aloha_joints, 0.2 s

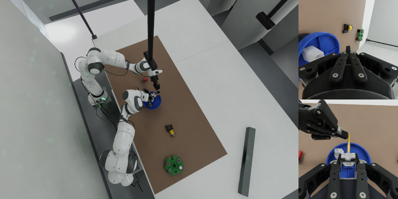R joints 3 2 49 -116 -47 133 79, 474 44 250, 63 0 -77, 2 -100 1, 31. L joints 11 13 -33 -112 -64 118 19, 554 59 216, -9 -88 -47, 6 -48 88, 0. Camera 273 -331 1453, 13 28 -95, 91 -42 0
[0.198, 0.224, -0.571, -1.951, -1.123, 2.053, 0.339, 0.00, 0.051, 0.033, 0.851, -2.020, -0.818, 2.326, 1.384, 0.36]

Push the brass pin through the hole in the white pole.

[0.209, 0.165, -0.582, -2.033, -1.192, 2.051, 0.399, 0.00, 0.052, 0.035, 0.851, -2.023, -0.821, 2.332, 1.383, 0.00]
